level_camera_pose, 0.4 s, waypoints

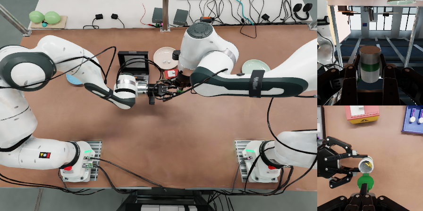R 101 669 322, -1 100 -2, 100 1 -1, 0. L 91 758 351, 100 2 -1, 1 1 100, 34. Camera 940, -3 95 32, 100 3 0
R525667331499600498600501499000 L523690338600502499501501600034

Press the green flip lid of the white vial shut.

R526666330499600499600501499000 L523690338600502499501501600000
